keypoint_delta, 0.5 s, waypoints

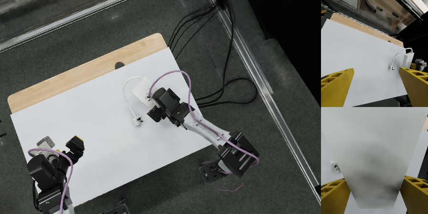R -10 1207 255, -37 86 36, 64 -5 76, 86. L -339 1037 63, -4 69 72, 77 -45 46, 94. Camera 1295, 0 98 19, 100 0 0

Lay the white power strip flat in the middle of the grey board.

R494488506482459549399438500 L510525525517434516541485543
